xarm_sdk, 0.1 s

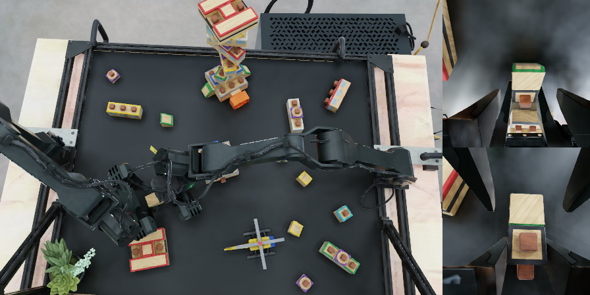R -90 151 18, -31 56 -77, 87 50 1, 32. L -105 181 51, 25 -44 -86, 87 49 0, 56. Camera -223 -13 959, 28 2 -96, 5 -100 0
right.set_servo_cartesian([-90.3, 150.7, 18.3, 179.6, -39.8, 120.0])
right.set_gripper_position(336)
left.set_servo_cartesian([-105.3, 181.4, 51.4, 179.8, 30.4, 119.5])
left.set_gripper_position(601)

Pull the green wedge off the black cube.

right.set_servo_cartesian([-90.4, 150.8, 18.3, 179.6, -39.9, 120.1])
right.set_gripper_position(0)
left.set_servo_cartesian([-105.6, 179.7, 49.1, 179.7, 30.2, 119.7])
left.set_gripper_position(616)
